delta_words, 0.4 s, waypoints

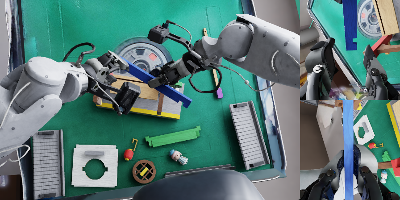R 6 841 193, -80 52 -31, 31 79 53, 13. L -83 789 214, 50 79 36, -46 59 -66, 42. Camera 1147, 0 98 17, 100 0 0

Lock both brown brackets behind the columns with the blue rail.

R left 10 up 11 away 40 tipaway 18 ccw 4 tipright 7 close 13 L left 23 up 16 near 14 tipnear 11 ccw 3 tipright 9 open 72
